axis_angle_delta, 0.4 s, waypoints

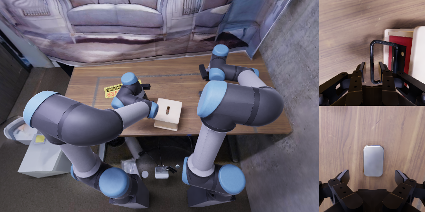R 573 -269 120, -1 0 -100, 99 12 -1, 85. L 440 124 74, -7 -25 -96, -23 -94 26, 26. Camera -124 39 1057, 51 1 -86, -2 -100 -3

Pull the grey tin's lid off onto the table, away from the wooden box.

right position: 0.0 -0.1 0.0; rotation: 0.06 -0.70 0.72 0.1; gripper: 8.5
left position: 0.5 1.4 2.4; rotation: 0.63 -0.74 0.22 0.4; gripper: 6.7
